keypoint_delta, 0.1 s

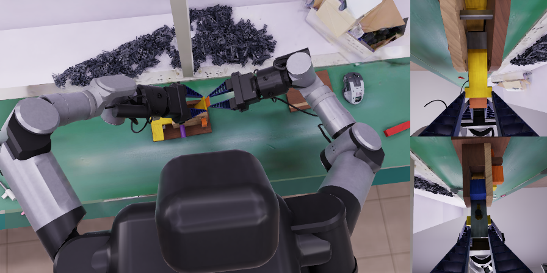R 20 980 309, -87 46 -15, 17 -1 -99, 30. L -12 992 305, 73 67 15, -19 -1 98, 44. Camera 1159, 0 98 20, 100 0 0

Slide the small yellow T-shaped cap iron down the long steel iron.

R500500500505499471495500529 L499502499509500456492499542
